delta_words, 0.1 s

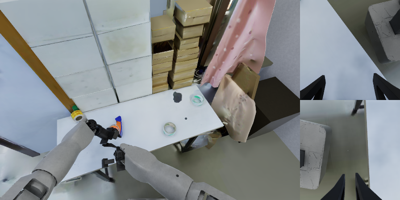R -152 908 182, -18 98 -3, -22 -1 98, 14. L -190 897 307, 63 76 -17, -26 0 -97, 64. Base. Camera 1031, 1 82 57, 100 -1 0

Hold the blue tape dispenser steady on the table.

R right 0 tipaway 0 open 1 L right 0 open 1 B508506495
